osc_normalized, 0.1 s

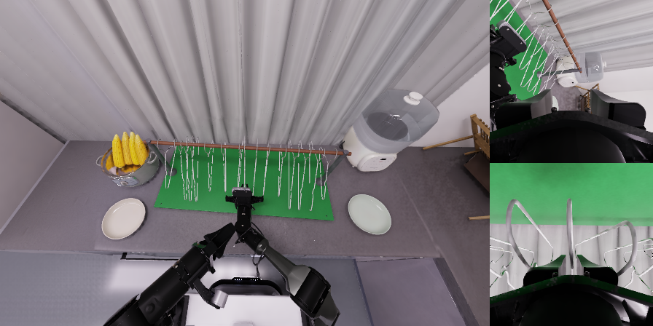R 472 -6 141, 93 -1 -38, 2 100 0, 13. L 226 36 424, 71 -65 -28, 6 -34 94, 46. Camera 150 -9 865, 53 0 -85, 0 -100 0

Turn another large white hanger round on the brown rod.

[-0.015, 0.002, 0.028, 0.000, 0.000, 0.000, 0.69, 0.000, 0.000, 0.000, 0.000, 0.000, 0.000, 0.52]
